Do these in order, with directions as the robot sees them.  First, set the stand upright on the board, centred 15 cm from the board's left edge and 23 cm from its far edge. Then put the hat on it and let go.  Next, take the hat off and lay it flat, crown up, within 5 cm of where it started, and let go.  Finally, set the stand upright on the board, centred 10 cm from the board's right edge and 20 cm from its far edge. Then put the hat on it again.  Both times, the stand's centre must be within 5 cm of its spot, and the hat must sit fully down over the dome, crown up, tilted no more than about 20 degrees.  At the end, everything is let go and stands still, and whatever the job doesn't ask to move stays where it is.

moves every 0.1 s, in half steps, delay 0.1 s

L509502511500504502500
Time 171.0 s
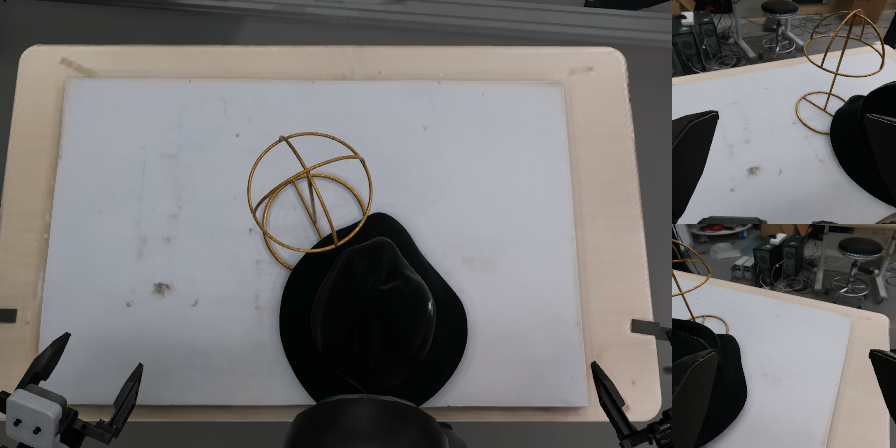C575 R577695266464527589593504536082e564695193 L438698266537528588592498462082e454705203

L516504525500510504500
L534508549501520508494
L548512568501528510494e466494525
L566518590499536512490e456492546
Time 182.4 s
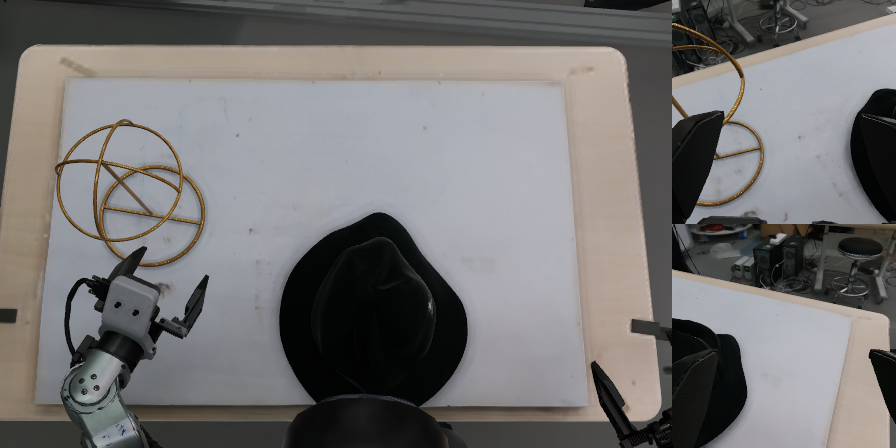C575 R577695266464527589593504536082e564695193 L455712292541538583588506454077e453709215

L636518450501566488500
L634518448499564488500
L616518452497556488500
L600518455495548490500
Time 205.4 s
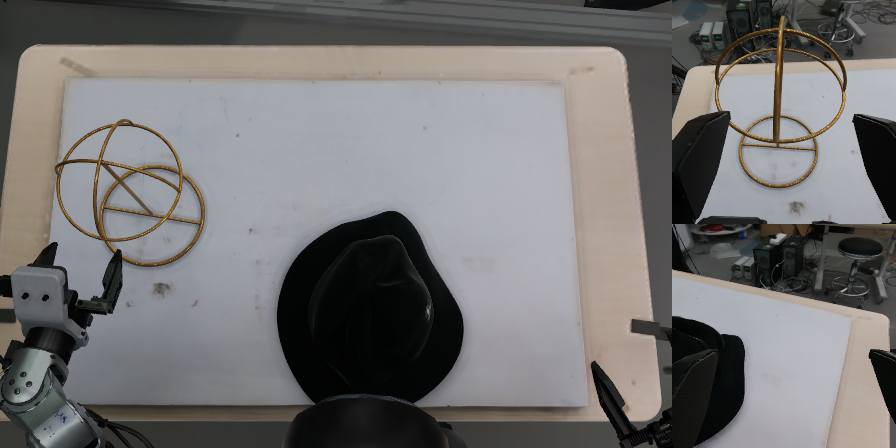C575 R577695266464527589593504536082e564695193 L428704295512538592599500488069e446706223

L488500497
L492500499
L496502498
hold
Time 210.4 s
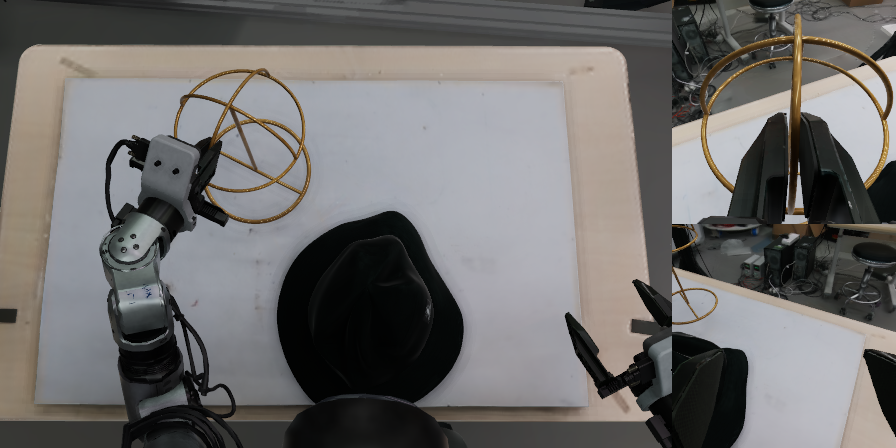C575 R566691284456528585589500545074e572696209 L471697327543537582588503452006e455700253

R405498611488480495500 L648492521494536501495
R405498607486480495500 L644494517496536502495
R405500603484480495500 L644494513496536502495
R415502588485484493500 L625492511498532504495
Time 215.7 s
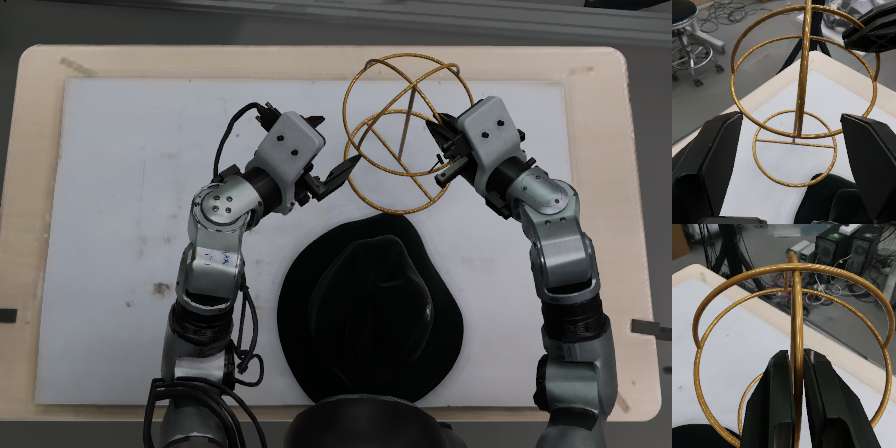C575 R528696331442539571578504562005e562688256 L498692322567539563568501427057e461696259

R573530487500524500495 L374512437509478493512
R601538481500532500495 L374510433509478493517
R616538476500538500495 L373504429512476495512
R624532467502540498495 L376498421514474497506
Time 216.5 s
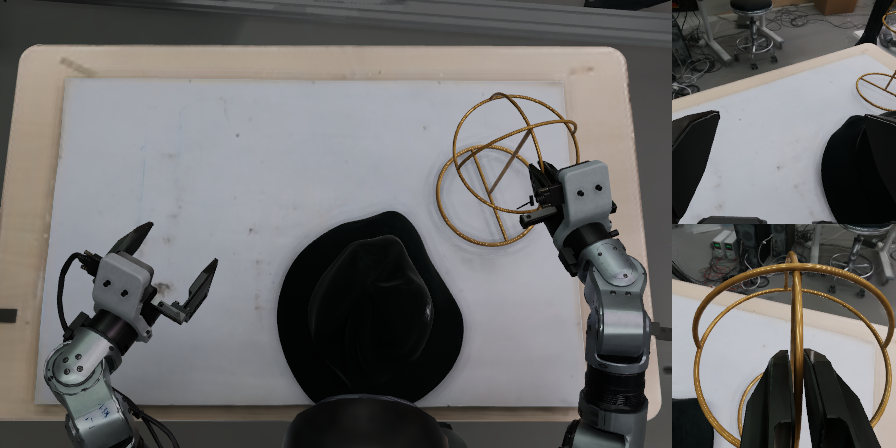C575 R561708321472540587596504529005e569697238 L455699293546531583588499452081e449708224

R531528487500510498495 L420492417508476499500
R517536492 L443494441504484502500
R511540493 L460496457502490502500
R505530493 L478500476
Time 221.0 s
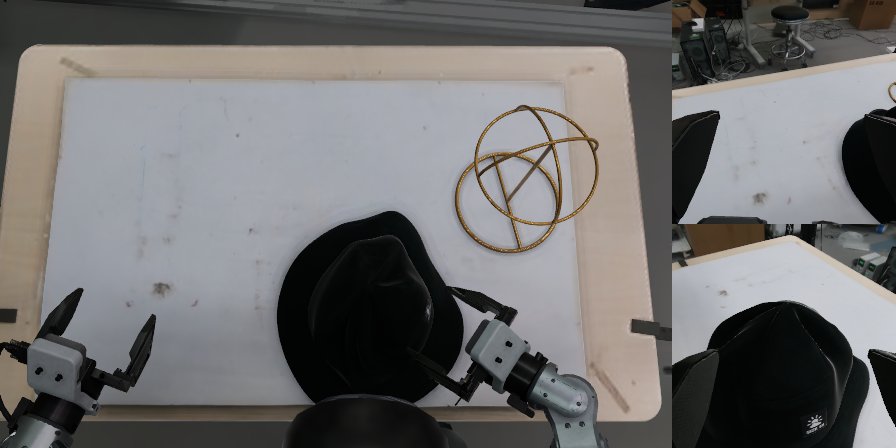C575 R527718277421531553556500583080e568700205 L440698278533527591594500466081e452708211

R498502496
R500502496
hold
hold
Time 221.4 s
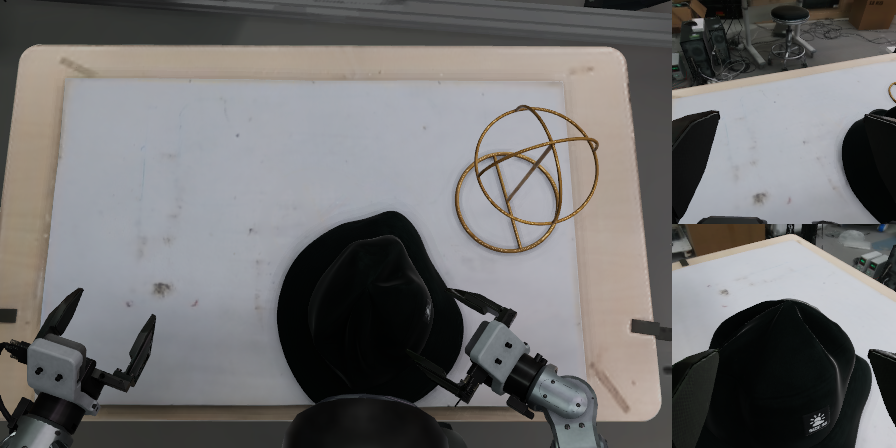C575 R527718276421532553556501583080e567699205 L440698278533527591594500466081e452708211

hold
hold
R487506509500500500495
R474512518500500500495
R451528536500500498482
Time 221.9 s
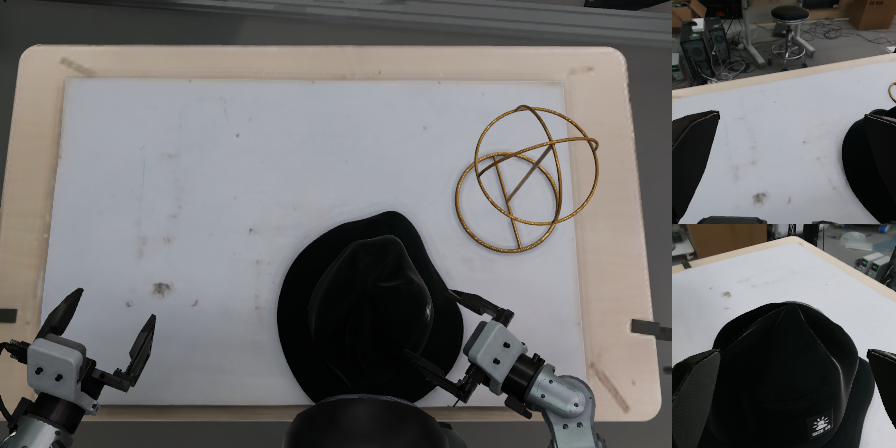C575 R525718277421530553556502583078e567700206 L440698278533527591594500466081e452708211

R434542548498502498484
R422550553498500496478
R422554551496500496485
R441546537497498494487
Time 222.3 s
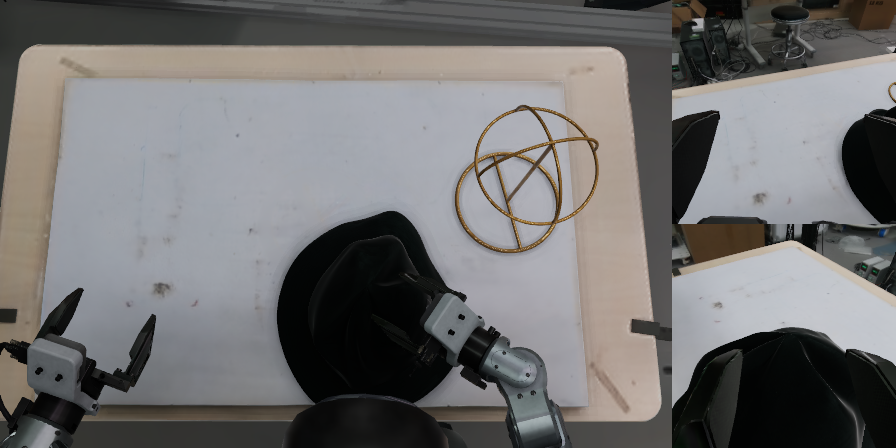C575 R514723286421529553556502583052e561705215 L440698278533527591594500466081e452708211

R458534526498498496493
R479518512500498496460
R489506507502500498460
R494500503502500498472
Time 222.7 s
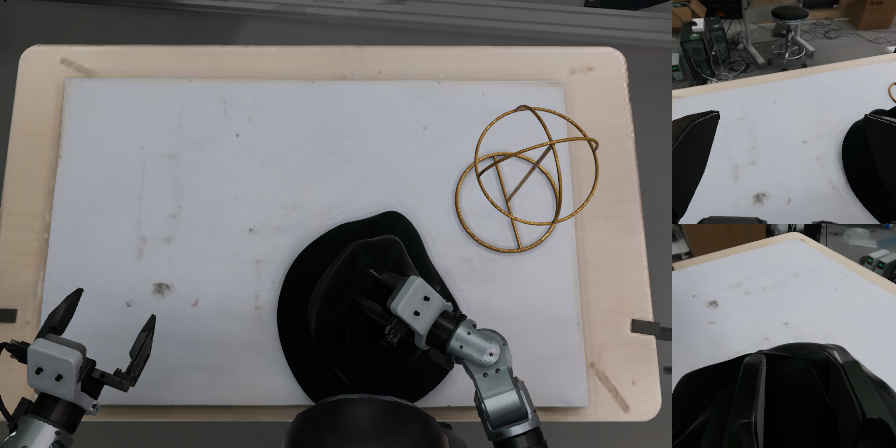C575 R507729290421532553556503583022e557708221 L440698278533527591594500466081e452708211

R496498502502500498485
R496498502502500498486
R496498502502498498486
hold
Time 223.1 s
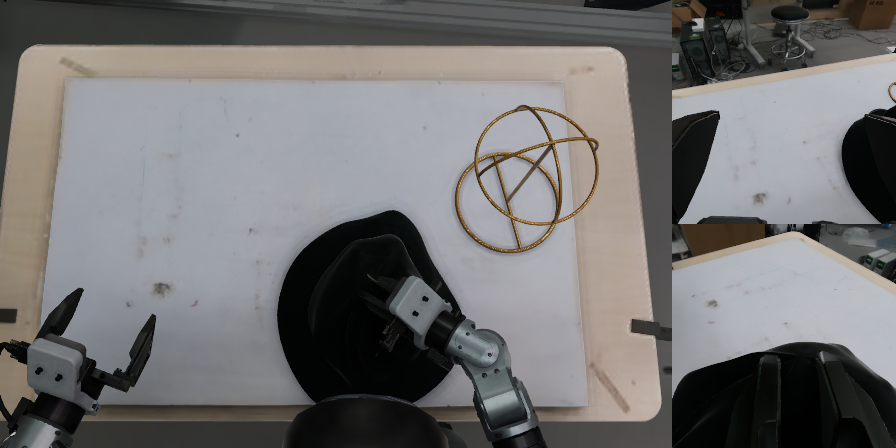C575 R507729290421532553556503583014e557708221 L440698278533527591594500466081e452708211

hold
hold
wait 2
R500486502
R500472502
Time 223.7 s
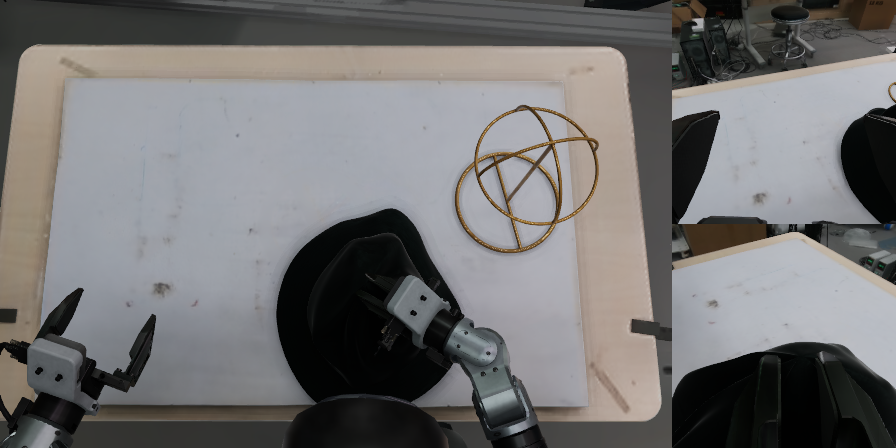C575 R507729290421532552556502583014e557708222 L440698278533527591594500466081e452708211

R497442514500502502490
R496422526502504502490
R490404551500508502490
R488398567498510502490
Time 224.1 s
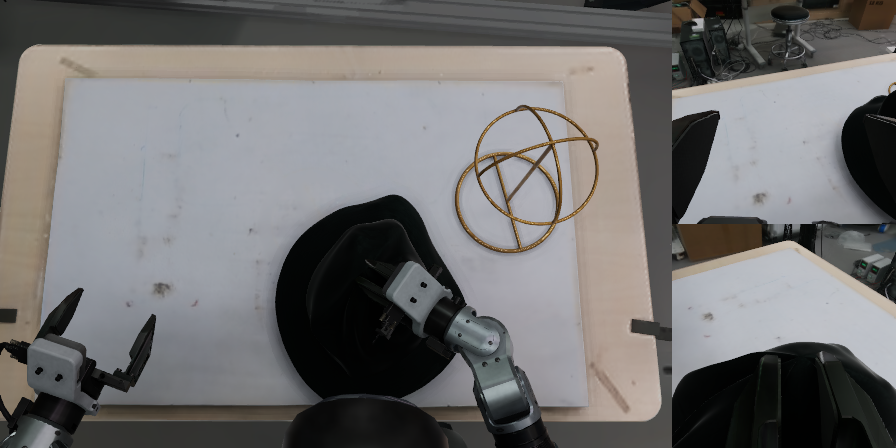C575 R506719294422532554557500582014e556707227 L440698278533527591594500466081e452708211

R487396579496514502490
R489400583494514501490
R493402585494516501490
R500404586492516501490
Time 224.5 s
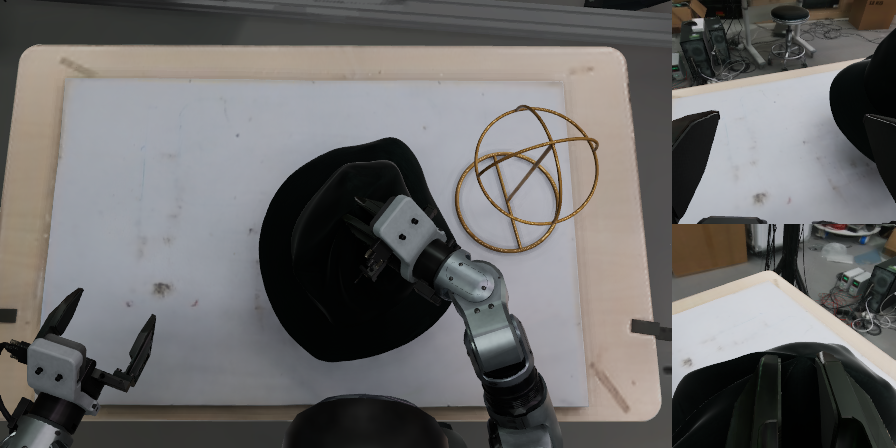C575 R502698309426530559562499578014e551701246 L440698278533527591594500466081e452708211

R513404581492518501490
R523400580492518503490
R541398575494520503490
R555396571494522503490
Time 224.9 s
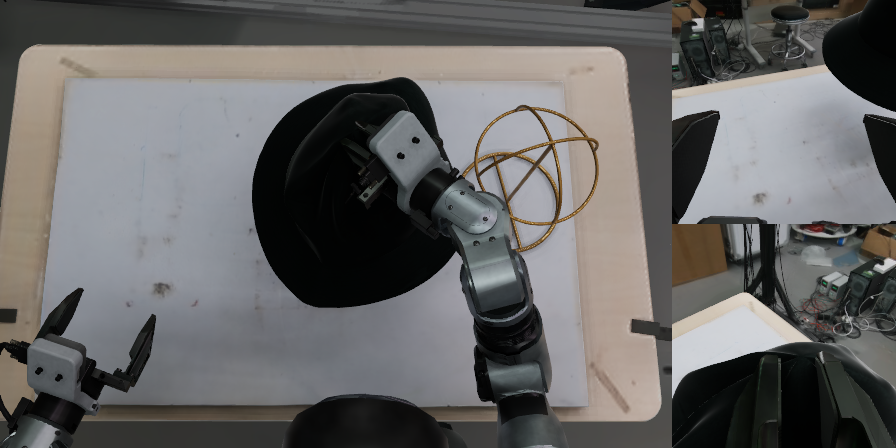C575 R503678323431531566569500572014e546687262 L440698278533527591594500466081e452708211

R576400562496524502490
R587406555496524502490
R606428541496526502490
R619448532498528502490
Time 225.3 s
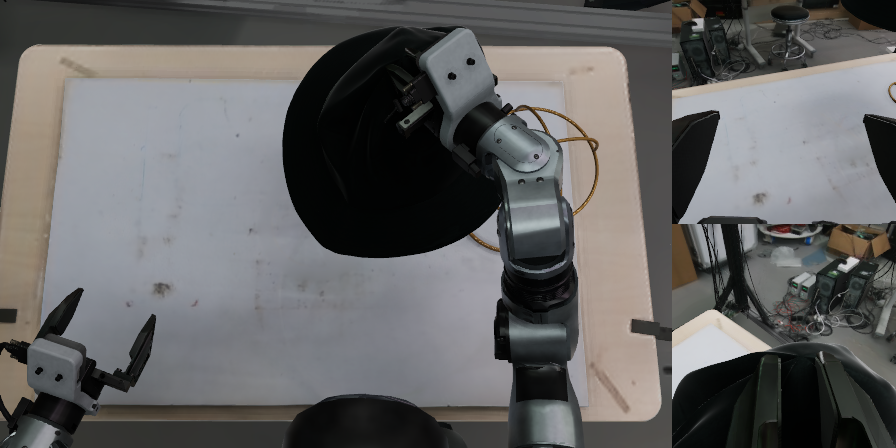C575 R516661334442533574579501562014e549670269 L440698278533527591594500466081e452708211

R634474516500528502490
R637486506502528502490
R636496498504526502490
R634500496504524502490
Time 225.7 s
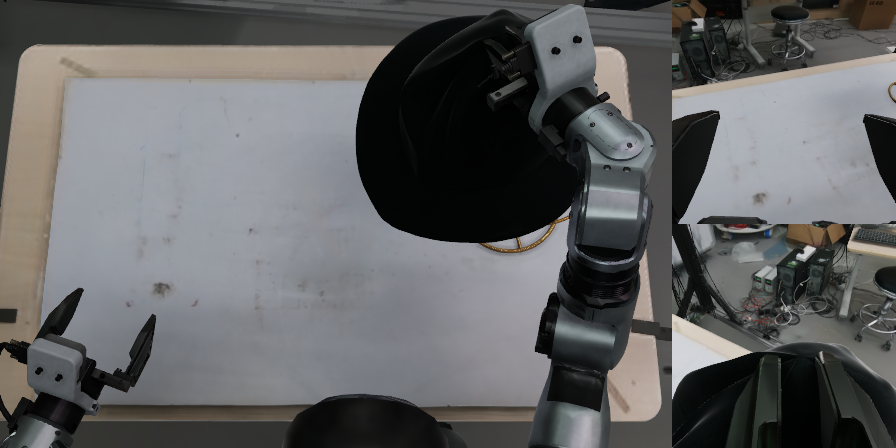C575 R543660337458535584590502544014e559666266 L440698278533527591594500466081e452708211

R618496496506522501490
R600494497506518501490
R570492498504512502490
R554490499504510500490
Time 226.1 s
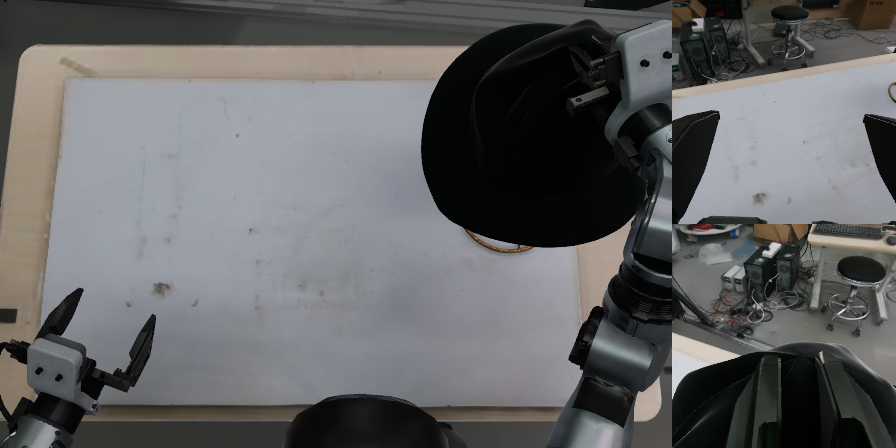C575 R559661336467534588594502535014e566667263 L440698278533527591594500466081e452708211

R530490499504506500490
R518488498
R510488499
R508486499
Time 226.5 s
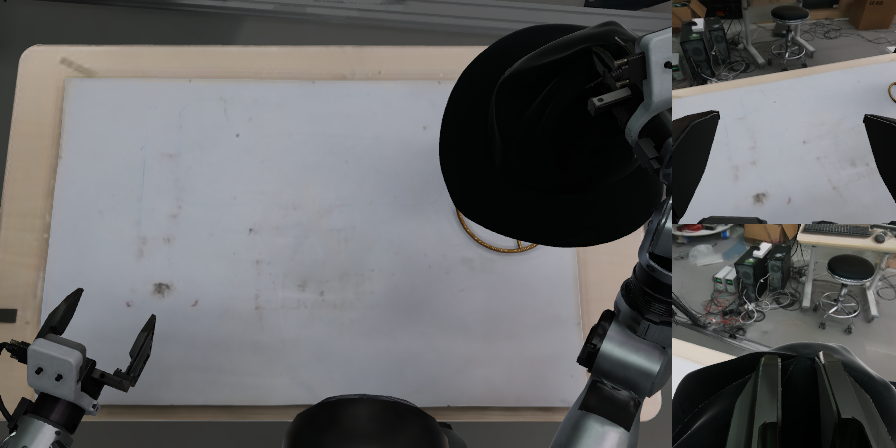C575 R564662337469534589595502532014e567667262 L440698278533527591594500466081e452708211

R508486499
R508488499
R506488499
R504492500
R502494500
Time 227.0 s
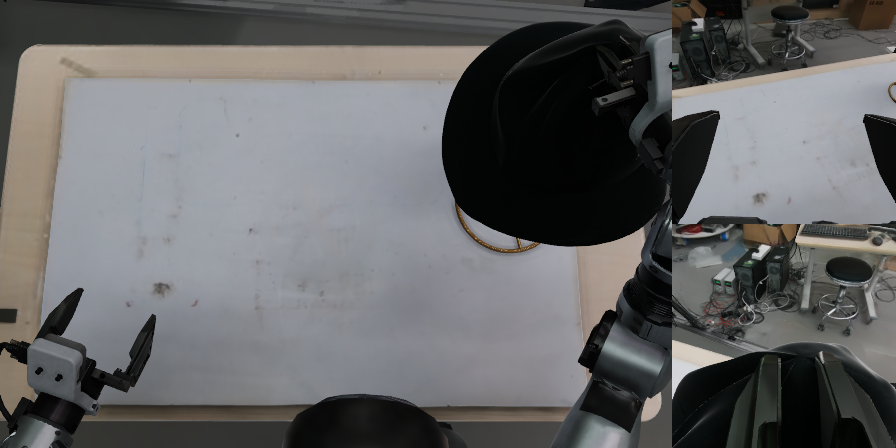C575 R564661336470533589595502532014e568667262 L440698278533527591594500466081e452708211

R500494500
hold
hold
hold
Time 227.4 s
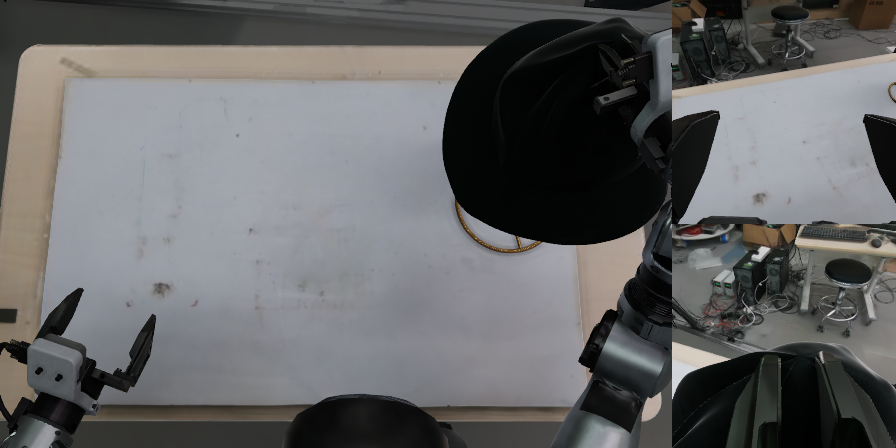C575 R565660336470532590595501532014e568667262 L440698278533527591594500466081e452708211

hold
R500516498
R502532498
R502564496
R497586494
R495602494
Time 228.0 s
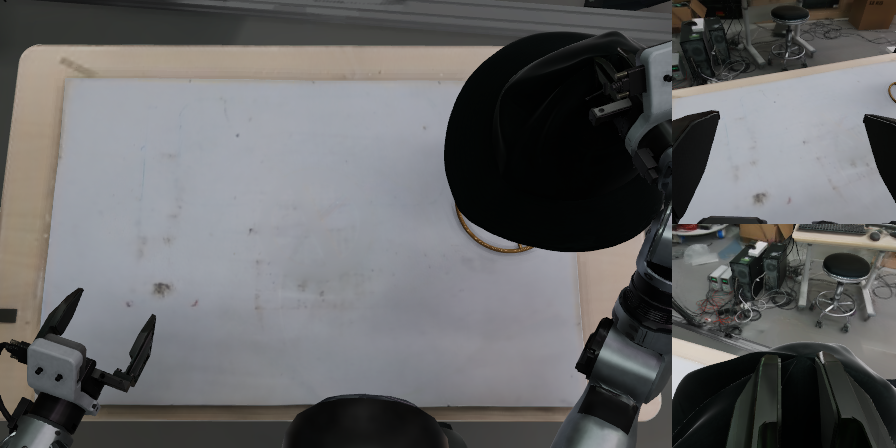C575 R566669336471534589595501530014e568673260 L440698278533527591594500466081e452708211

R494602497
R496590498506498501490
R498576500
R498558502
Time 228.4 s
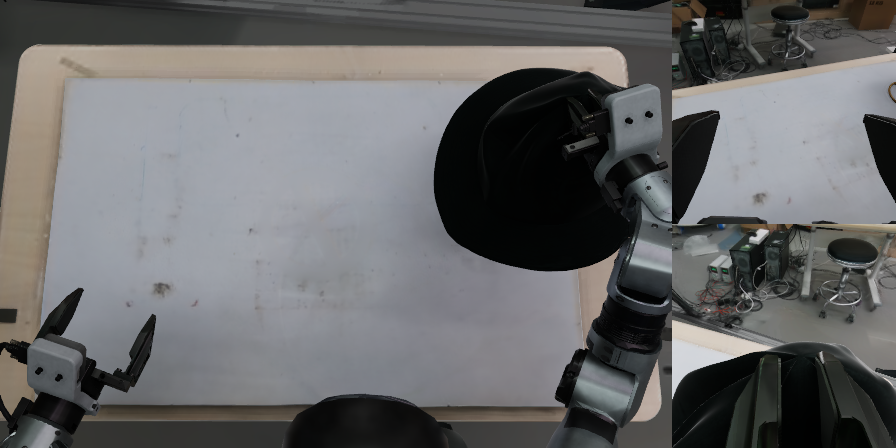C575 R565688335470534589595502531014e567686255 L440698278533527591594500466081e452708211

R498552502
R500542500
R500540498
R500526498
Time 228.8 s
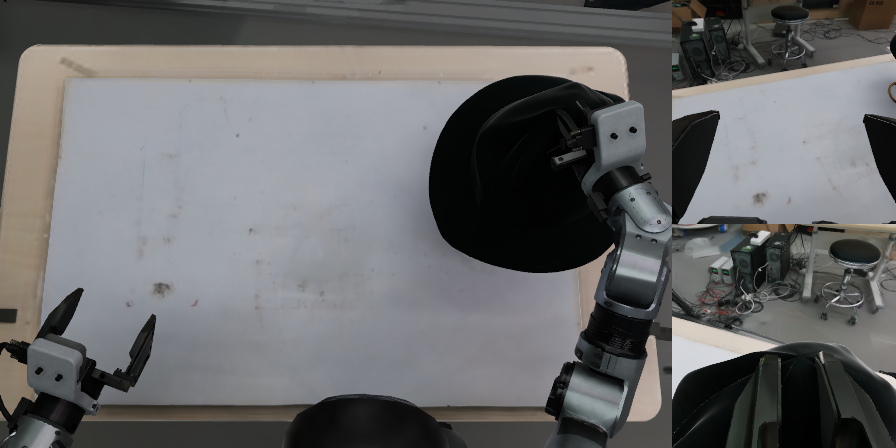C575 R565696335469532590595502532014e565690252 L440698278533527591594500466081e452708211

R500516498
R500510498
R500510498
R500510498
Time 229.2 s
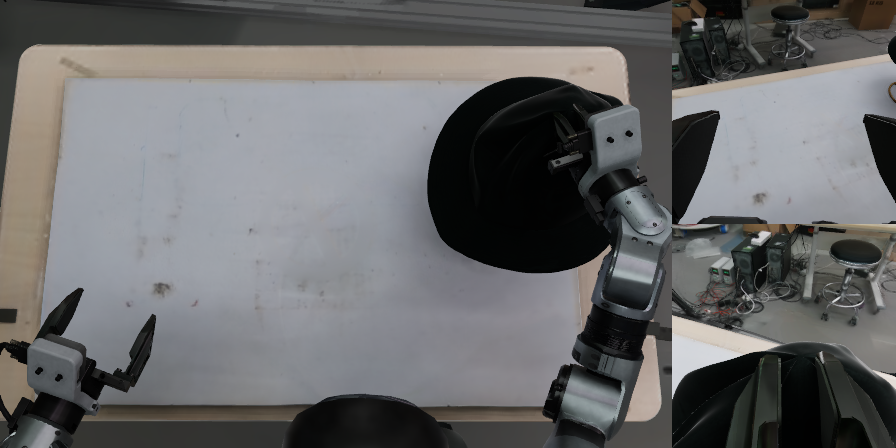C575 R565697335469531590595501532014e565691252 L440698278533527591594500466081e452708211

R500510498
R500508498
R502506498
R502504498
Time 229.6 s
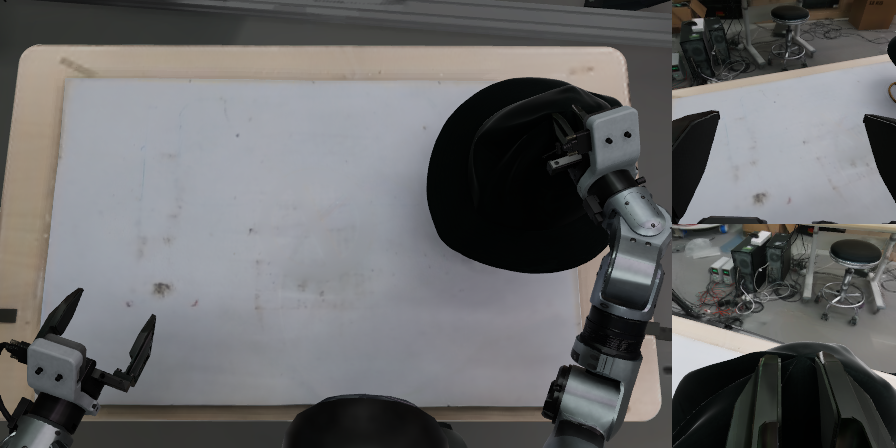C575 R565698335469531590595501532014e565691252 L440698278533527591594500466081e452708211

hold
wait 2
R500500500498500500519
R500500500498500500519
R500500500500500500514
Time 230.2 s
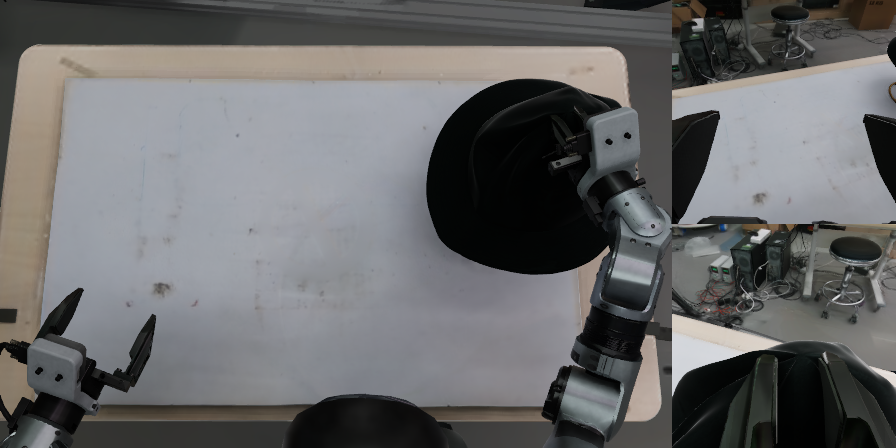C575 R565699335469532590595502532023e565691252 L440698278533527591594500466081e452708211

hold
hold
hold
hold
